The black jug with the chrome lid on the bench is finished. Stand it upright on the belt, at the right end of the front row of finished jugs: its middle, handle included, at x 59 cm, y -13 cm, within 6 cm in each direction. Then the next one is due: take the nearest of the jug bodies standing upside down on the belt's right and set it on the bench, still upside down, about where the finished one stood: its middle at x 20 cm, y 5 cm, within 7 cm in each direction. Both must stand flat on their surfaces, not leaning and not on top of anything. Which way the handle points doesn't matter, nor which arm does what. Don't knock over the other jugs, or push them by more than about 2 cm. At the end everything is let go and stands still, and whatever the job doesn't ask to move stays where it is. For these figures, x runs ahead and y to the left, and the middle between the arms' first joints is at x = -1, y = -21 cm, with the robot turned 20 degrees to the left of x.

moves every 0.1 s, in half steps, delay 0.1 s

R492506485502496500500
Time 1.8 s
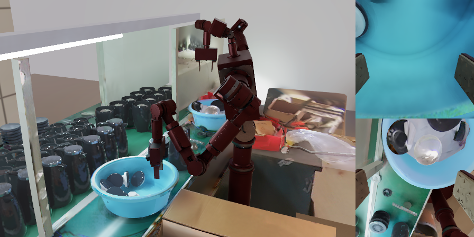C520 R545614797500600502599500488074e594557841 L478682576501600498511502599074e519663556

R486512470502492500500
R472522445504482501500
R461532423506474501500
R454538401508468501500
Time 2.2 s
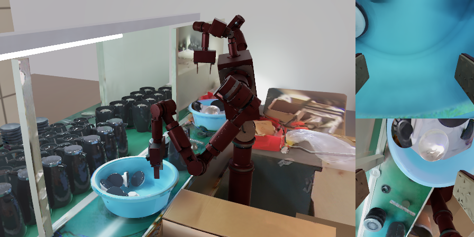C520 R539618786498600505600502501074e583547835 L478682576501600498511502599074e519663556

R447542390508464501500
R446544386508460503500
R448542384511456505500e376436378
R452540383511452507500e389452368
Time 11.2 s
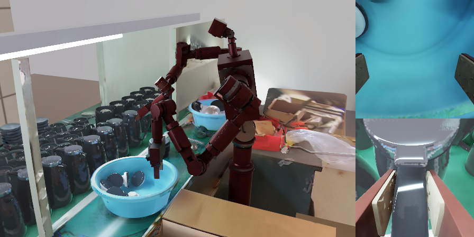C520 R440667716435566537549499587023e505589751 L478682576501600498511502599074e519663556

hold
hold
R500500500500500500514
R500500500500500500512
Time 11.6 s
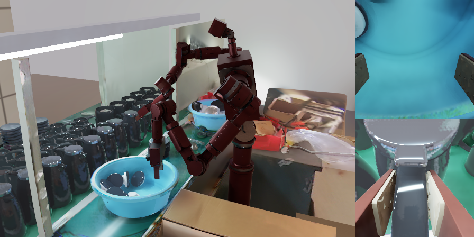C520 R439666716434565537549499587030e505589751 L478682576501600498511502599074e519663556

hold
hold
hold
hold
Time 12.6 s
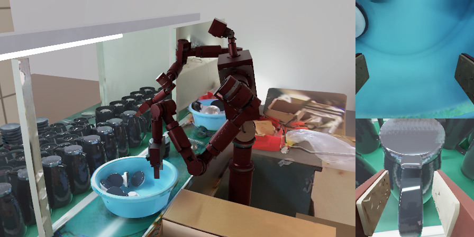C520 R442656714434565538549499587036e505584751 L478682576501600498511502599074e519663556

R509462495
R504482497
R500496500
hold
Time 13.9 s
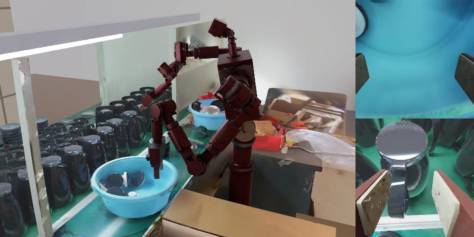C520 R446653720439572532545498589035e504590764 L478682576501600498511502599074e519663556

R494484487
R501494490
hold
hold
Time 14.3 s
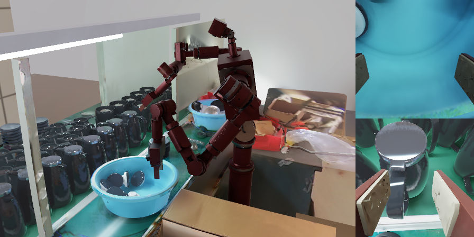C520 R446653718438571532545498589035e504591764 L478682576501600498511502599074e519663556

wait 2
R498500498502498500500e500504498
R493500493506494501500e499512494
R488498487510490503500e500522486
R484498484517486504500e502532482
R481496478521482505500e502542473
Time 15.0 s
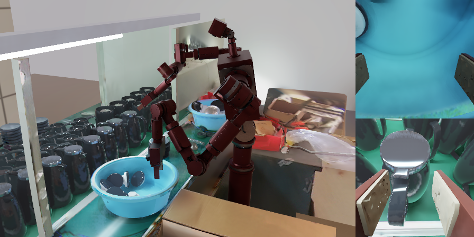C520 R442651717434567534539491592035e504594762 L478682576501600498511502599074e519663556

R481496476525482505500e506550469
R483496478529484504500e509554464
R487494480533484504500e511558462
R490492483534486501500e515560462
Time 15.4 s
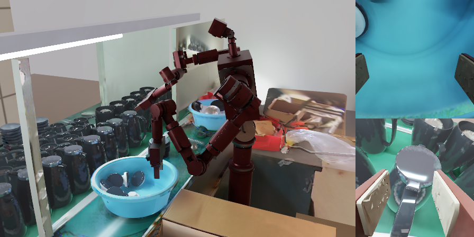C520 R438649712427556538526471592035e506605755 L478682576501600498511502599074e519663556

R497494490534490499500e519558461
R503494495534494497500e523556461
R506494501536496495500e525554460
R511496507535498493500e527550462
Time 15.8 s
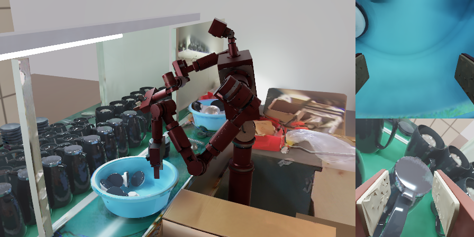C520 R438647711425545548520447582035e510617746 L478682576501600498511502599074e519663556

R515498510531502492500e527544464
R520500511529504490500e526538466
R520500511525504489500e524532470
R518500512519504491500e519526477
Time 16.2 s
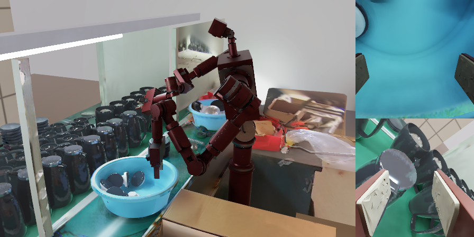C520 R441647714429538559517428567035e515625740 L478682576501600498511502599074e519663556

R515500508515504494500e514518484
R509502505509502495500e509510489
Re504504497
hold
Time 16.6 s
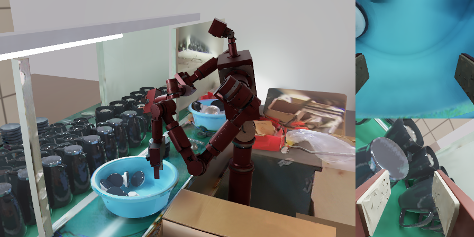C520 R443647715431536563516423562035e517628737 L478682576501600498511502599074e519663556

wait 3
R501500496496500499500e502502500
R504500487488498498500e506508497
R505500477477496495500e510516497
R505498475467498492500e515522492
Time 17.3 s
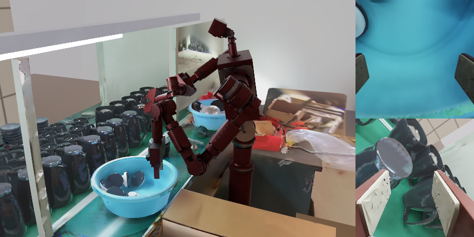C520 R444647712431544558513429569035e519630736 L478682576501600498511502599074e519663556

R503492479457500496500e519526491
R499484492451502499500e521530491
R492476515449508499500e523532489
R488474544450516501500e525532489
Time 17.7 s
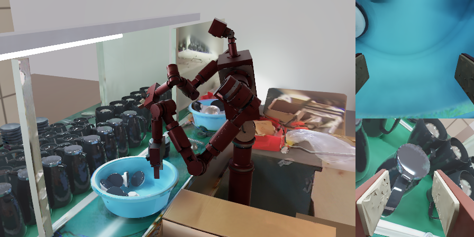C520 R444643710433563540513458590035e523636734 L478682576501600498511502599074e519663556

R488478572452522504500e525532493
R493484600457526508500e525534495
R500492621463532509500e524532497
R510504630469534508500e522528497
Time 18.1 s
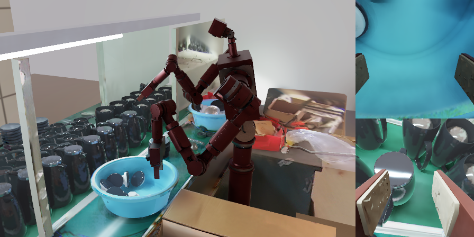C520 R442638731436571530533490594035e528643732 L478682576501600498511502599074e519663556

R519512627477532507500e520524497
R525514612484530504500e516520500
R524514586488522502500e510512501
R515508550494512501500e506508499
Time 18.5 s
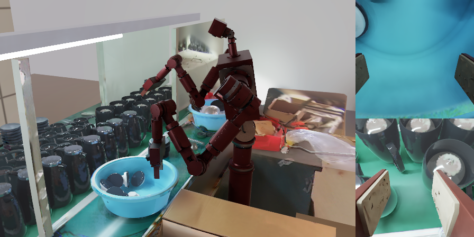C520 R447641756440573533553504585035e531647732 L478682576501600498511502599074e519663556

R506504517e504504499
hold
hold
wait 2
R489510508500502502486
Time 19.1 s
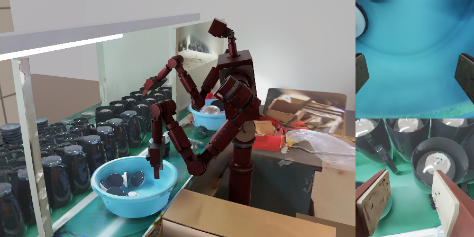C520 R447641758441573534554505584035e532648734 L478682576501600498511502599074e519663556

R478522513500502502486
R459544522502502502495e494522557
R442560530e490526578
R437570539505502503500
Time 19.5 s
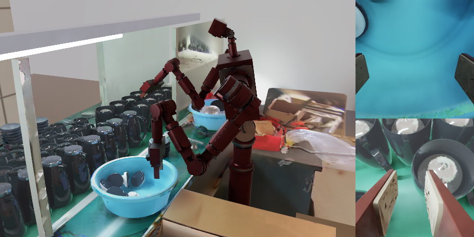C520 R439651762440572536556505583022e531651740 L478682576501600498511502599074e519663556

R432576537503502506500
R451568529e501514548
R472556520e500512544
R484540512
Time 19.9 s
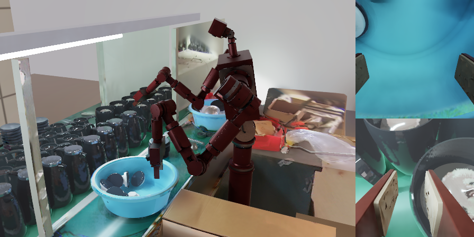C520 R428664769439570537557506582022e532654749 L478682576501600498511502599074e519663556

R491528507
R497514505
Re497500510
Re495498509
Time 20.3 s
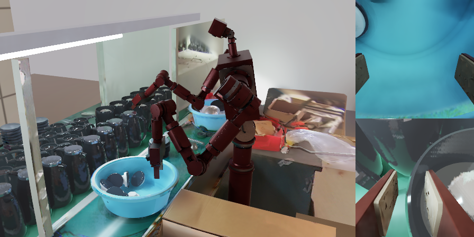C520 R427668770439570537557506582022e532655752 L478682576501600498511502599074e519663556

hold
hold
hold
R500500500500500500479
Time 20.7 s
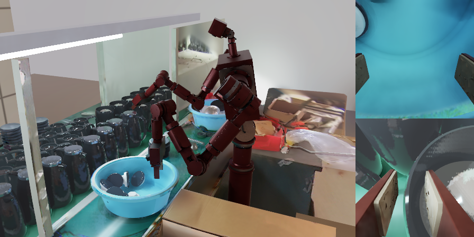C520 R427668770439570537556505582022e532656753 L478682576501600498511502599074e519663556

R500500498500500500479
R500500500502500500492
R500500500500500500492
R500500500500500500492
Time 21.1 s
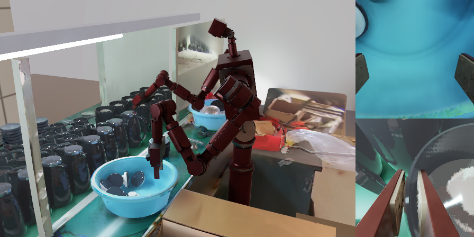C520 R427668769439570537557506582009e532656753 L478682576501600498511502599074e519663556

R502484498
R505466495
R529452476
R547438457500502500492
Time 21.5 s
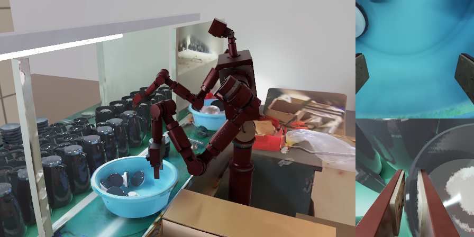C520 R430663768440570538557505582009e532655751 L478682576501600498511502599074e519663556

R566440435e502494482
R582444420500502500492e504496483
R585450412502498500492
R580452406502492502492
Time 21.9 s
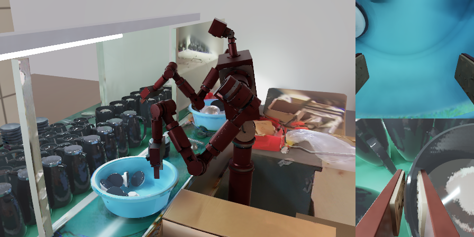C520 R447651751441571538558505581009e532653746 L478682576501600498511502599074e519663556

R573458397500484502492e498490484
R568464390500478500492e489484493
R561470387502468500492
R559474383500464500492
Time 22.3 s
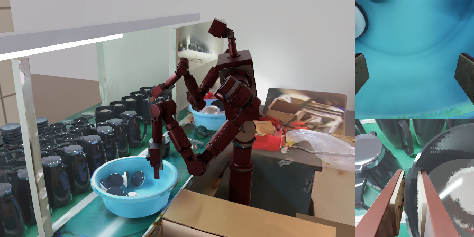C520 R462643727435571528543504590009e532651741 L478682576501600498511502599074e519663556

R554476380500462500492e493482481
R552478376500458502492e486478488
R552478378500456502492
R554480378500458500492
